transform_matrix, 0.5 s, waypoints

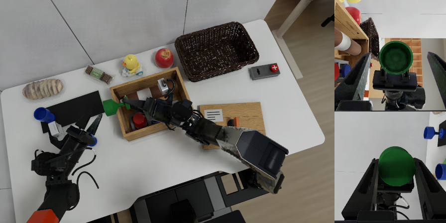R 371 60 212, 56 83 1, 4 -1 -100, 40. L 366 159 215, 69 -72 -1, 1 0 100, 68. Camera 132 9 855, 26 -9 -96, -31 -95 0
right matrix: 0.824 0.043 0.565 0.371 -0.565 -0.012 0.825 0.060 0.043 -0.999 0.014 0.212; gripper: 0.040
left matrix: 0.719 0.006 0.695 0.366 0.695 -0.004 -0.719 0.159 -0.001 1.000 -0.007 0.215; gripper: 0.068

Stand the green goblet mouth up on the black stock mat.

right matrix: 0.824 0.052 0.564 0.370 -0.564 -0.004 0.825 0.063 0.045 -0.999 0.026 0.214; gripper: 0.000
left matrix: 0.721 0.009 0.693 0.367 0.693 -0.005 -0.721 0.156 -0.003 1.000 -0.010 0.215
